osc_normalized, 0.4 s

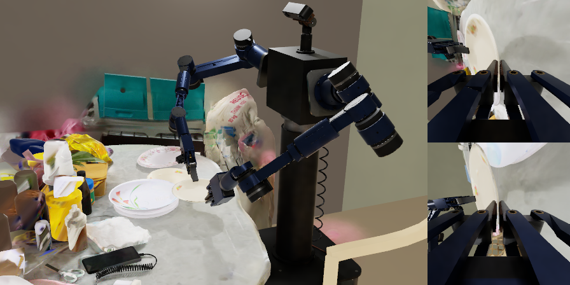R 424 67 91, 6 85 -53, -12 -52 -84, 3. L 433 254 94, 3 -77 -64, -3 64 -77, 3. Camera 935 1678 851, -32 -88 -34, -94 34 0

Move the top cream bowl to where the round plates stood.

[0.044, 0.143, -0.006, 0.014, -0.004, -0.008, 1.00, 0.057, 0.136, 0.000, 0.038, 0.012, -0.012, 1.00]
